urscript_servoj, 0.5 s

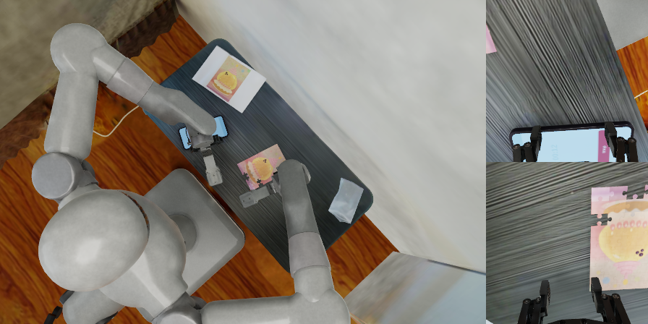R joints 107 31 -128 -94 5 -19 59, 414 -133 72, 0 0 -100, 23 97 0, 45. L joints -101 35 121 -114 -28 45 -51, 317 126 47, -1 0 -100, -92 38 0, 69. Camera 263 -116 1330, 8 9 -99, 75 -66 0
servoj([1.8703, 0.5429, -2.2277, -1.6345, 0.0840, -0.3290, 1.0338]) # right
rq_move(93) # right
servoj([-1.7591, 0.6168, 2.1141, -1.9957, -0.4913, 0.7788, -0.8862]) # left
rq_move(4) # left

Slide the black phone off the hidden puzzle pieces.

rq_move(96) # right
servoj([-1.6983, 0.5887, 2.1271, -1.9503, -0.4775, 0.7689, -0.8442]) # left
rq_move(2) # left
